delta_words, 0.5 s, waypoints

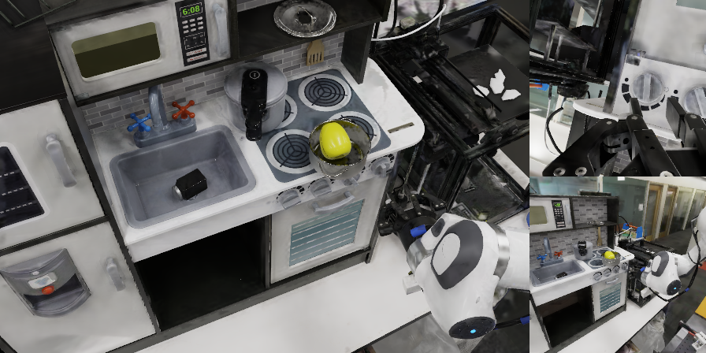R 268 914 644, -14 30 94, -94 25 -22, 29. Camera 1399, 0 80 60, 100 0 0

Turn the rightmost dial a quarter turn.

R left 13 down 22 away 62 ccw 1 tipleft 1 close 1
